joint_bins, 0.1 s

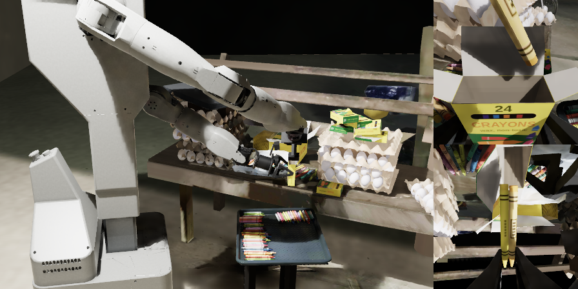R joints -60 -19 94 48 125 0 -31, 729 55 187, 28 76 -58, -94 33 -2, 14. L joints 19 2 -23 -41 10 -17 0, 718 51 57, 93 -27 -26, -28 -96 0, 71. Torso joints -426. Base. Camera 91 -1737 856, 16 93 -34, 99 -17 0

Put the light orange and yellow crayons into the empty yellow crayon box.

128 128 128 128 128 128 128 0 128 128 128 128 128 128 128 186 128 128 128 128
